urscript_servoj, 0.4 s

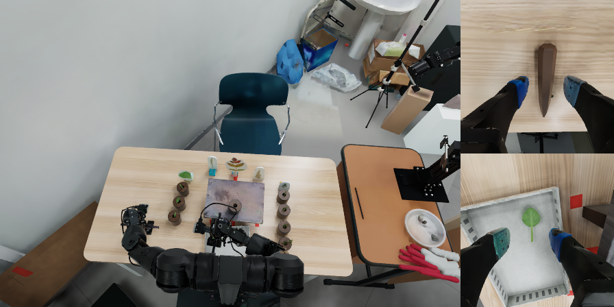R joints 27 1 -68 73 14 20 -67, 216 73 60, 12 20 -97, 99 -11 10, 43. L joints -32 -45 46 24 -55 -26 49, 228 394 15, -1 0 -100, -3 -100 0, 41. Camera -124 15 1309, 52 0 -85, 4 -100 2
servoj([0.4674, 0.0117, -1.1823, 1.2690, 0.2497, 0.3460, -1.1692]) # right
rq_move(136) # right
servoj([-0.5647, -0.7845, 0.8082, 0.4268, -0.9596, -0.4564, 0.8491]) # left
rq_move(142) # left

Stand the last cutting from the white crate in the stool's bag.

servoj([0.4682, 0.0124, -1.1837, 1.2690, 0.2511, 0.3450, -1.1689]) # right
rq_move(139) # right
servoj([-0.4700, -0.9537, 0.7396, 0.7601, -1.0702, -0.3449, 0.9997]) # left
rq_move(140) # left
